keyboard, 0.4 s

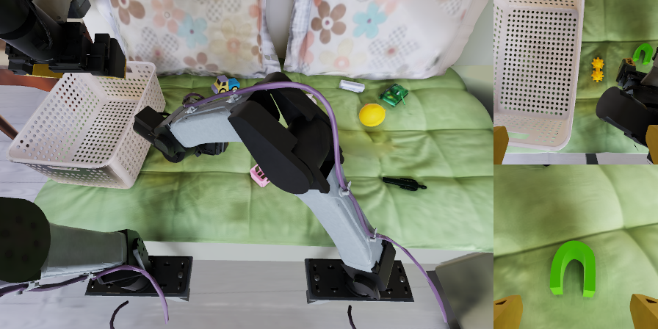R -103 509 443, 27 59 76, 96 -8 -28, 70. L -272 250 357, -1 88 48, 100 2 -1, 92. Camera 570, 0 83 55, 100 0 0

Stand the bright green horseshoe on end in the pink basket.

R> d3 f12 w4
